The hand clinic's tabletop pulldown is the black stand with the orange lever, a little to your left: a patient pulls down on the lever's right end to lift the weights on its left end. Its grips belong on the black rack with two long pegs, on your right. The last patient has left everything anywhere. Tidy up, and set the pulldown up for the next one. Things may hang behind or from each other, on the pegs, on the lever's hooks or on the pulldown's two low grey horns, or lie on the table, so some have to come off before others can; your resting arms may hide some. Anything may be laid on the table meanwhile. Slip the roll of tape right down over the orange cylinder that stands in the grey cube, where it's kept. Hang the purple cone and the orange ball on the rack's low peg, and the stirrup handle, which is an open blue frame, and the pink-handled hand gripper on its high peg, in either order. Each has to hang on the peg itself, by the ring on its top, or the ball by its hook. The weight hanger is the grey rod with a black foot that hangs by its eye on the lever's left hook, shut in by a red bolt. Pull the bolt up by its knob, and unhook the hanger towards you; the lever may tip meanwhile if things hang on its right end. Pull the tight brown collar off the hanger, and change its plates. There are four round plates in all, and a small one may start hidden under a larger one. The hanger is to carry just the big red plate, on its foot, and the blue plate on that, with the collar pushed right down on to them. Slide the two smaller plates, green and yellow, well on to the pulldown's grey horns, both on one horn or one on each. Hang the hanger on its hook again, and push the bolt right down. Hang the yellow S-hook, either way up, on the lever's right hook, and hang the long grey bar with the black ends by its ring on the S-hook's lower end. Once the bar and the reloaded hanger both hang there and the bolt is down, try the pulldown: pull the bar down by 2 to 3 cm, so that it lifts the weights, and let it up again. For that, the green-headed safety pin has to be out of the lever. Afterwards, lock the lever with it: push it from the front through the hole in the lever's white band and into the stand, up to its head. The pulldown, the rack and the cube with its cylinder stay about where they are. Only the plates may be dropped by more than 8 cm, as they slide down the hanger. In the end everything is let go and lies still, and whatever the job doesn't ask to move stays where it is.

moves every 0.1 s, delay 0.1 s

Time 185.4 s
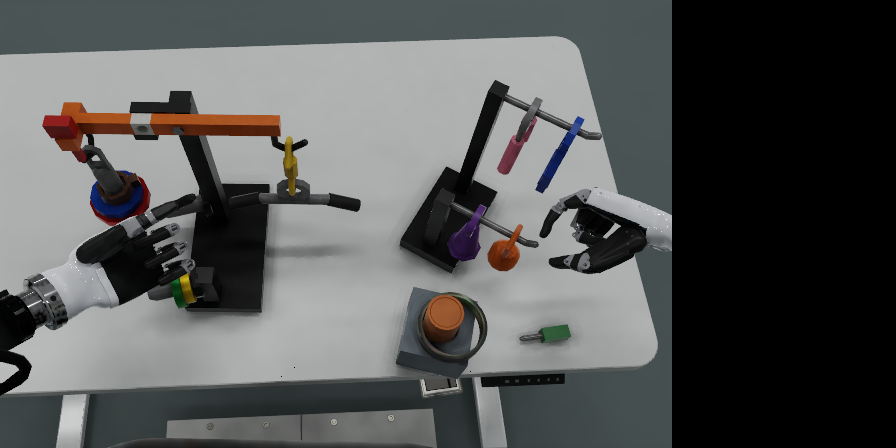C565 R565677324405531490495515599034e606625242 L457651330558445560523581553044e373622248

R541552481507496487500 L524526502471491470509
R528557481508495487500 L524526503471491470512
R519561481508495487500 L523527504471491471509
R506555484507496489500 L523529507471491471508
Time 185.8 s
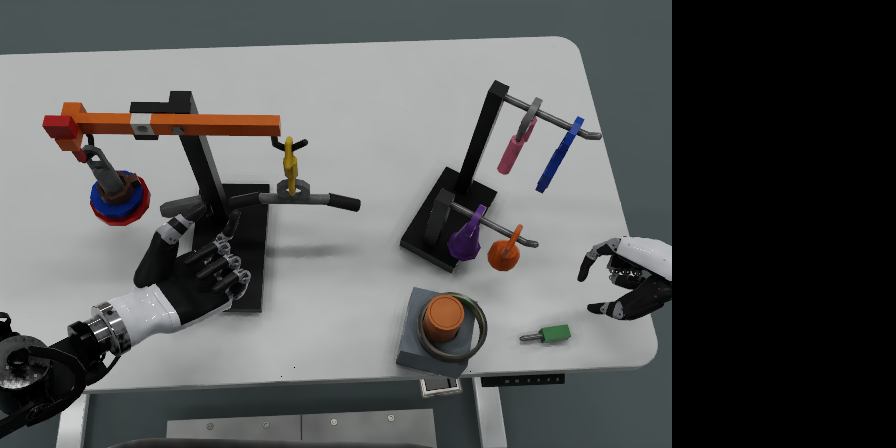C565 R581701317416553489489503599034e606628238 L467663332522462590557580520057e380638252

R499548486505497491500 L523529509471491470506e525542501
R496533491504498495500 L523530512472492469500e528543499
R496521494502499497500 L523534511471493469500
R498510498 L522534515472493468500
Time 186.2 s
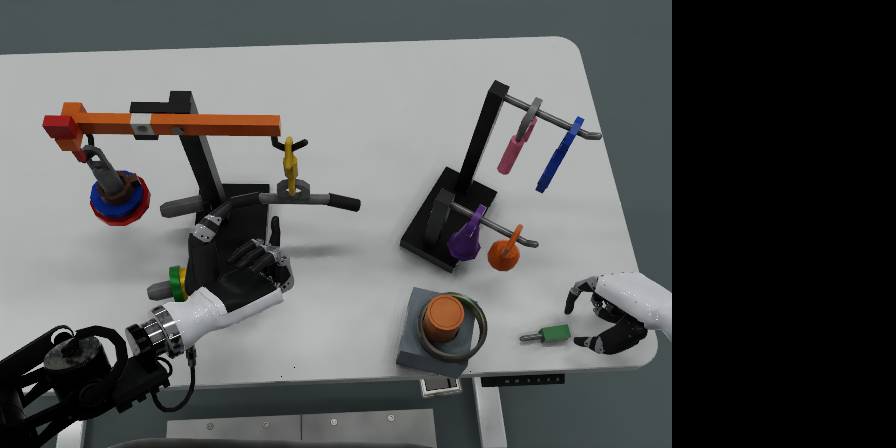C565 R581715313422562491487498599034e605634237 L474676336500498600585553501060e390652253

R498503499 L522532518474493467500
L520531518477494468500
L520529517479496470500
L515522512485498478500
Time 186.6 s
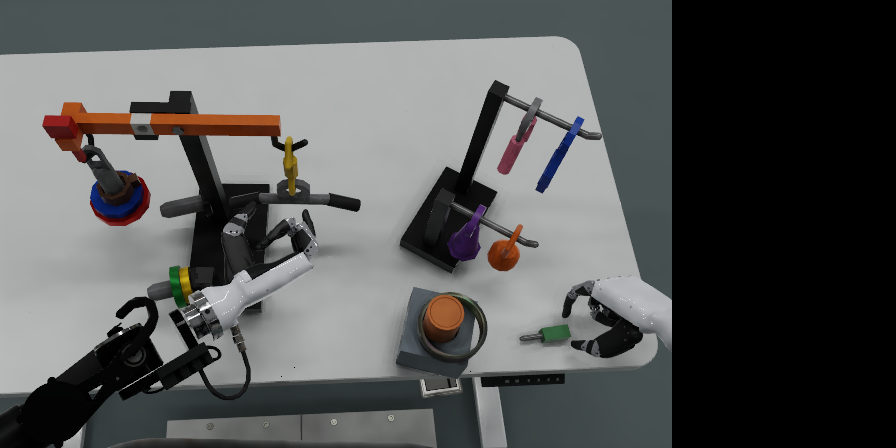C565 R580716313422562490487499599034e605634237 L481686343498530595599515497060e400661254

L511514508491499486500
L506507503496499493500
L503503501
hold
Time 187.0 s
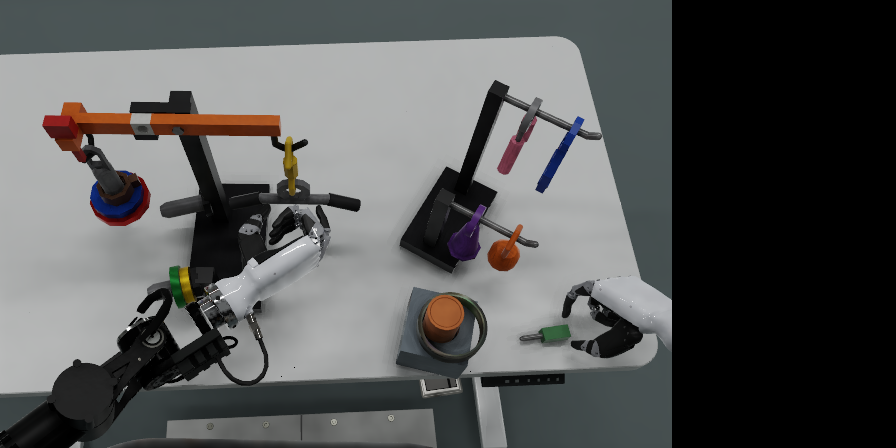C565 R580716313422562490487499599034e605635237 L485691345502540591600497499060e407665254

hold
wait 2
R496508500 L501500508499501500500
R493516499 L501499517499502499500
R492518499 L500497519
